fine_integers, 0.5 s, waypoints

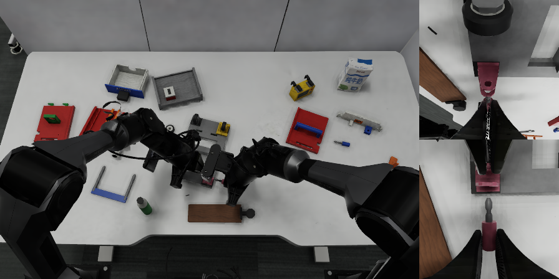R 244 -28 43, 7 25 -97, 96 -27 0, 11. L 264 39 70, -15 -58 -80, 97 -26 1, 0. Camera -14 16 840, 43 1 -90, 2 -100 0
24397,-2785,4287,-23619,-17996,-3095,1089,26407,3935,6985,21092,16215,-6952,0

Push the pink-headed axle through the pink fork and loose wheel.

24410,-2815,4354,-23660,-17940,-3095,0,28894,5188,7567,22413,13855,-3391,1320
